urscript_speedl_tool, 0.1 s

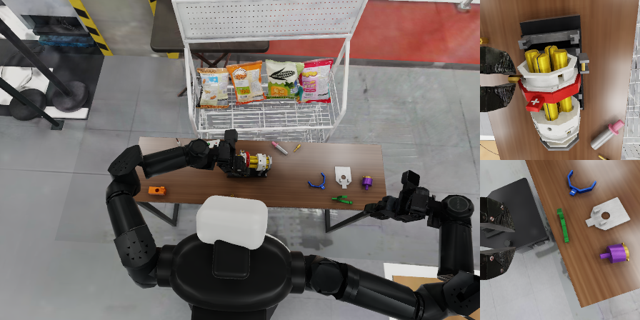R 494 1136 199, -20 98 4, 89 20 -41, 23. L 14 1222 385, 31 95 -2, 95 -31 -9, 11. Camera 1327, -1 94 35, 100 1 0

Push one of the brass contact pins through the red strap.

speedl(in_tool([0.000, 0.000, 0.000, 0.00, 0.00, 0.00]), a=5) # right
rq_move(198) # right
speedl(in_tool([0.010, 0.000, 0.000, 0.00, 0.00, 0.00]), a=5) # left
rq_move(255) # left
